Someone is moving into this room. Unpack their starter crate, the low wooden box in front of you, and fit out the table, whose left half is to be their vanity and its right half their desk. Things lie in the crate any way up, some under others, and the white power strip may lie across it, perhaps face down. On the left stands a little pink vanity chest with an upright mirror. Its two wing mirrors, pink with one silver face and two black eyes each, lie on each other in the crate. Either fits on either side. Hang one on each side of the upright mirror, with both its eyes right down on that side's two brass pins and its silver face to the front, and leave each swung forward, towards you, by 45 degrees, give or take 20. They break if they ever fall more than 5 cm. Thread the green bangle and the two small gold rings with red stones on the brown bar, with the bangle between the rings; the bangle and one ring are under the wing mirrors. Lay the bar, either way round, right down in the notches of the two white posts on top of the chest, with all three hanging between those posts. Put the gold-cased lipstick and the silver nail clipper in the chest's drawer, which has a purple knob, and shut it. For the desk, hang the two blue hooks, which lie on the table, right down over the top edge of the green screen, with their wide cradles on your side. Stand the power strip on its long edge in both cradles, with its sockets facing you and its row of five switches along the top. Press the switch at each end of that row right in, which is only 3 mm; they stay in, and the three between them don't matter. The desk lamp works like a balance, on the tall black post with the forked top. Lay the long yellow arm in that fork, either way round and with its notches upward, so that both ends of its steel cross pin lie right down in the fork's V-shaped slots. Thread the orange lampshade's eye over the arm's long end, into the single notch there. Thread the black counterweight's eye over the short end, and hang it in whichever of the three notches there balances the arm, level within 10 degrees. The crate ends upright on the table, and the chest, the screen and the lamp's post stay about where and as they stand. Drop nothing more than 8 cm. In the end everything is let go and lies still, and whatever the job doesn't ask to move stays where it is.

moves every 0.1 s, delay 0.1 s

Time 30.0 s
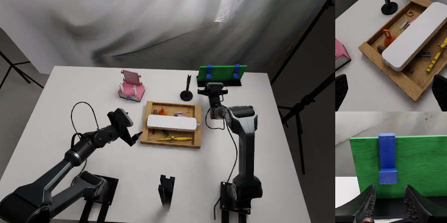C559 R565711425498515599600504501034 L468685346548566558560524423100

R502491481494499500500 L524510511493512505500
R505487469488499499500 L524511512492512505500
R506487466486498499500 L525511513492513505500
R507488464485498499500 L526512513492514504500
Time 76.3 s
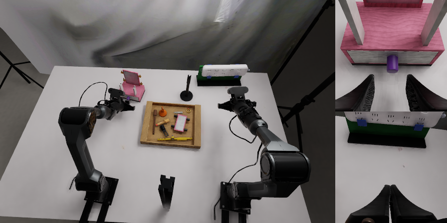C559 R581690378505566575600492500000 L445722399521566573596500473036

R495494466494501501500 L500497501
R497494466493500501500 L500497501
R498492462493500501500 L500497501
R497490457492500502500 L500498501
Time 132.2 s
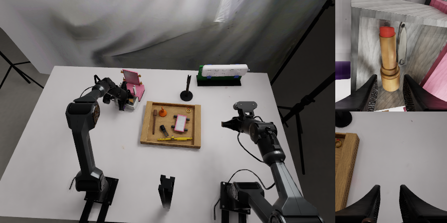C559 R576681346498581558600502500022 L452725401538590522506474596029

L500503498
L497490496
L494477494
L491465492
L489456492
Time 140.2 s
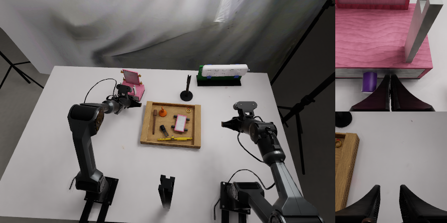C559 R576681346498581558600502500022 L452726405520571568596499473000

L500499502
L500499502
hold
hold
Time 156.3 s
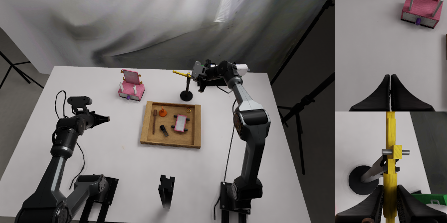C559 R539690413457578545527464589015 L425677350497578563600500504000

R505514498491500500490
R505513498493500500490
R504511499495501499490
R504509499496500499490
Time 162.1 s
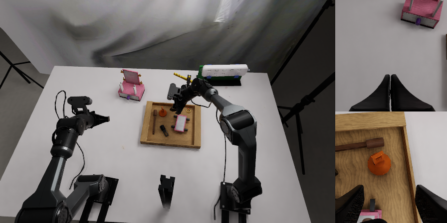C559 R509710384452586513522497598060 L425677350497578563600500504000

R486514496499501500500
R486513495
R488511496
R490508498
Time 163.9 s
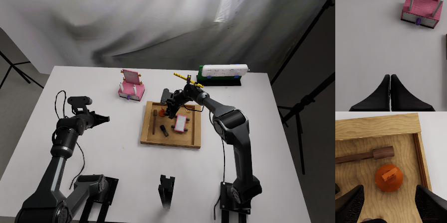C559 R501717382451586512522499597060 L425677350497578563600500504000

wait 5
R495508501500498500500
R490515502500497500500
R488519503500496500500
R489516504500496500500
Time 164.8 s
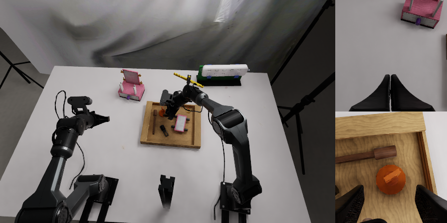C559 R500721382451587510521501598060 L425677350497578563600500504000

R491511504501497500500
R492507504
R493506503
R493505503
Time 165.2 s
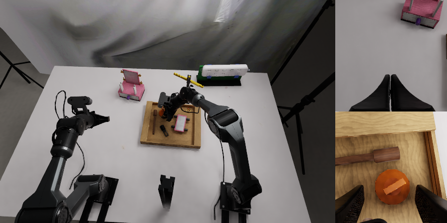C559 R497725382451587508519501598060 L425677350497578563600500504000

R494505504
R494505504
R494505504
R495502503
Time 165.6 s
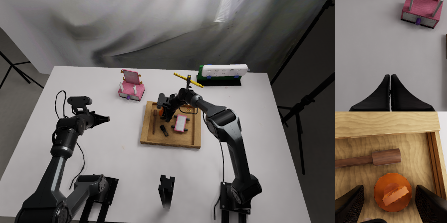C559 R496728382451587508519501598060 L425677350497578563600500504000

R497500503
R498498503
R498498503
R499498503
R498498503
R499498503
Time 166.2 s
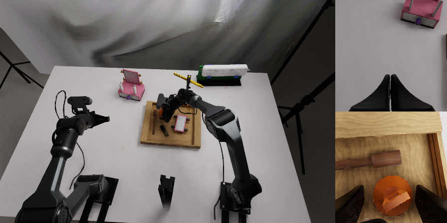C559 R495728383451587509518501598060 L425677350497578563600500504000

hold
hold
hold
hold
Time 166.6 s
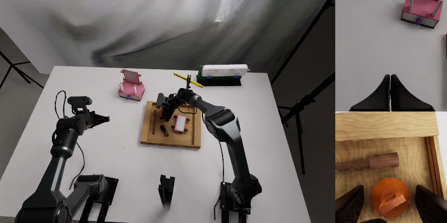C559 R495728383451587509518500598060 L425677350497578563600500504000

R500501500500500500460
R500500500500500500460
R500500500500500500460
R500500499499500500460
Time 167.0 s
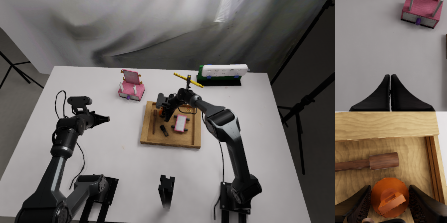C559 R495728383451587509518500598043 L425677350497578563600500504000

R500500499499500500460
R500500499499500500460
R501479498
R501457498
R511452502499506501490
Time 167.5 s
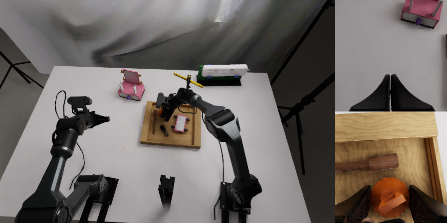C559 R495726383451587509518501598043 L425677350497578563600500504000

R520454507500512503490
R532469511499517503490
R542484515498520502490
R537492515499517502490
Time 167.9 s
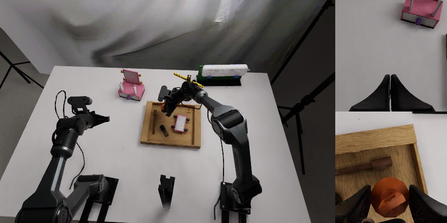C559 R500714384450586512528503596043 L425677350497578563600500504000

R536494515499516502490
R538493515500517502490
R537493514500516502490
R540494516500517502490
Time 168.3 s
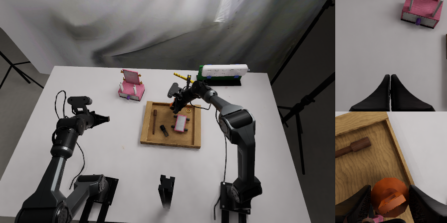C559 R512714387452586519544505589043 L425677350497578563600500504000

R542495517500517503490
R541495516500517503490
R542496516500517502490
R543496516500518502490
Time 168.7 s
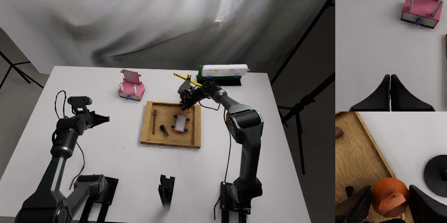C559 R525714392454585525559508580043 L425677350497578563600500504000

R540496515501517502490
R542497516501517502490
R542498518501518503490
R537498516501516503490
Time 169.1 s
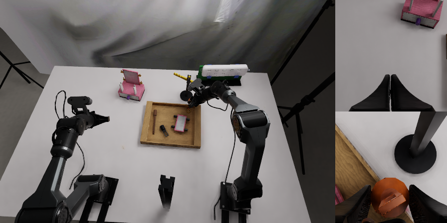C559 R538715396458585532572509569043 L425677350497578563600500504000

R533498518502516503490
R528500518502515503490
R524501518501515502490
R520503515501512502490
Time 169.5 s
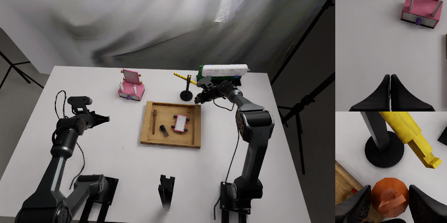C559 R547715401462583540582511556043 L425677350497578563600500504000

R513502515501511502490
R509500515502509502490
R506498515502509502490
R505498514502508502490
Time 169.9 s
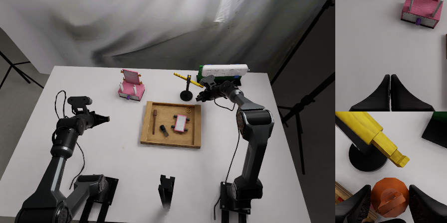C559 R551716404464582544587513547043 L425677350497578563600500504000

R504498514502507502490
R503499513502506502490
R503499513502506502490
R502498510502505501490
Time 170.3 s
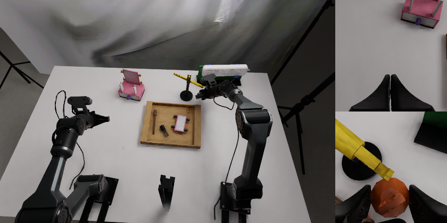C559 R551716408465581547590514542043 L425677350497578563600500504000

R502498507502504501490
R502498505
R502498504
R501498503
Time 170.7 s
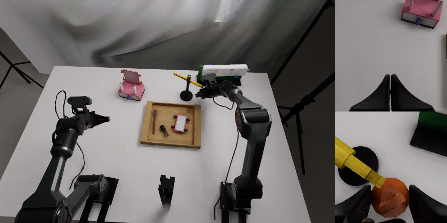C559 R552717409466581548591515539043 L425677350497578563600500504000

R501498503
R501498502
R501498502
hold
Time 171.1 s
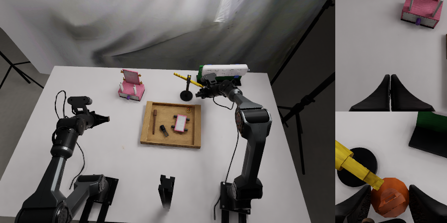C559 R552716410467580549591514538043 L425677350497578563600500504000

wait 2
R498499502501503499490
R496498504502506498490
R496498503502505498490
R495498501501502498490
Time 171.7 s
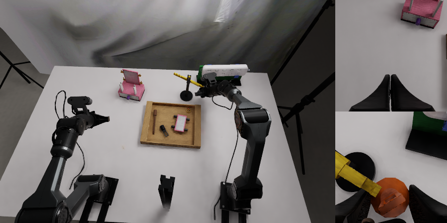C559 R552716411469580552593514534043 L425677350497578563600500504000

R495497499
R496497499
R498497499
R499497500
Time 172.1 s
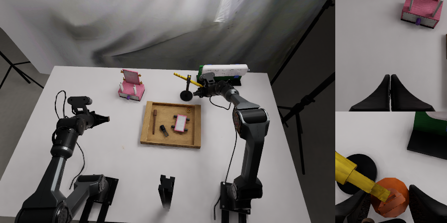C559 R550716411471580552594513532043 L425677350497578563600500504000

R499497500
R500497500
R500497500
R499497500
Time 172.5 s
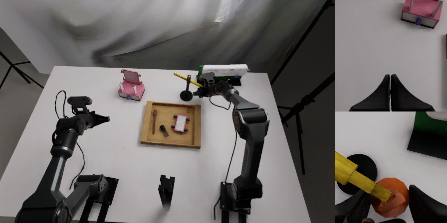C559 R550716411471580552594513532043 L425677350497578563600500504000

R499497500
R499498500
R500498500
hold
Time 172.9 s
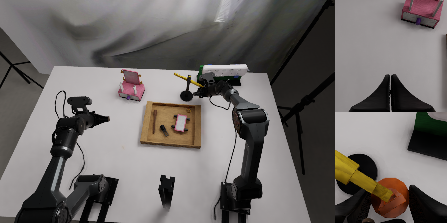C559 R550716411471580552594512533043 L425677350497578563600500504000

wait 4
R499500499
R498499500
R498499501
R499499502
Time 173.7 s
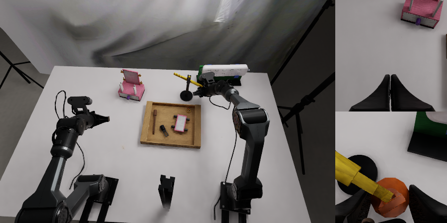C559 R550715411471580553594512533043 L425677350497578563600500504000

R500501502
R500502502
R501504501
R501505500
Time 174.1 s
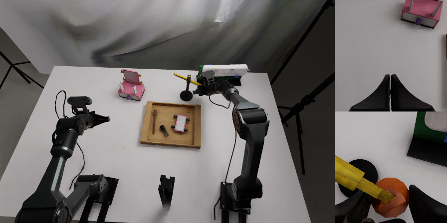C559 R550713413471579554594512533043 L425677350497578563600500504000

R499506499
R497506499
R497506499
R495506499
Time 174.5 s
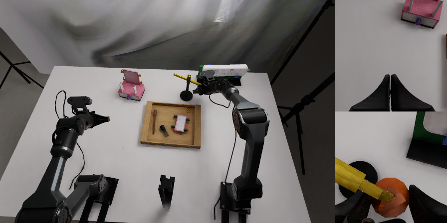C559 R550713413471579554594512533043 L425677350497578563600500504000

R495506498
R496507498
R497508498
R498508498
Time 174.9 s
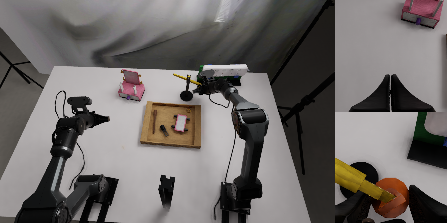C559 R549712413471579554594512533043 L425677350497578563600500504000

R498508498
R498508498
R498507498
R498504498
R498503499
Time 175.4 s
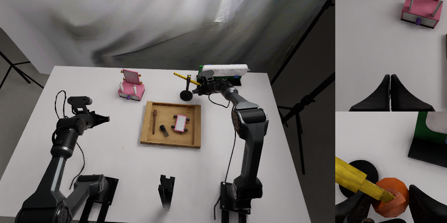C559 R549714413471580553594512533043 L425677350497578563600500504000

R498502499
R499502499
R499502498
R500502499
R500502499
R500502499
R500502499
hold
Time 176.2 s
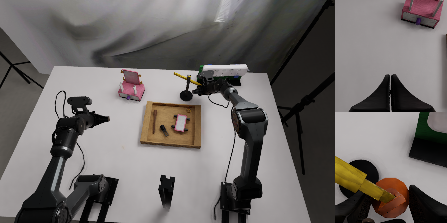C559 R549714413471580553594512533043 L425677350497578563600500504000

hold
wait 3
R500500500501497499490
R500500501502494499490
R500500501503491499490
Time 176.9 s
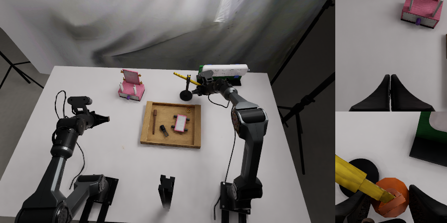C559 R548714413471580553593511535043 L425677350497578563600500504000

R500500501503491500490
R501499502503491500490
R502499503503491500490
R502498503504491499490
